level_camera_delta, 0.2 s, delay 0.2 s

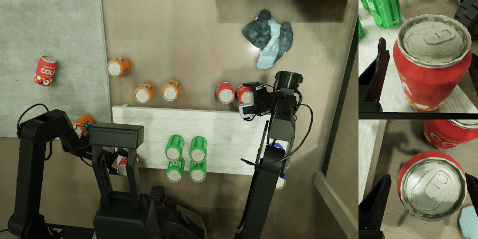R 148 928 -267, -48 87 -13, -26 0 97, 87. L -307 860 -551, 84 25 -48, -50 0 -87, 87. Camera 1014, -11 92 -37, 99 11 0

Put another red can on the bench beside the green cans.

R499500501500500500460 L495494503500500500502
